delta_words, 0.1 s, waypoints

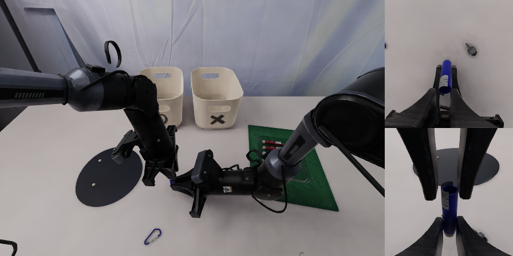R -40 442 263, -91 37 20, 22 2 97, 12. L -51 387 265, 24 97 -7, 21 2 98, 14. Camera 493, 0 68 74, 100 0 0

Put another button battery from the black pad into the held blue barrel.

R near 1 tipaway 0 close 12 L up 1 close 1
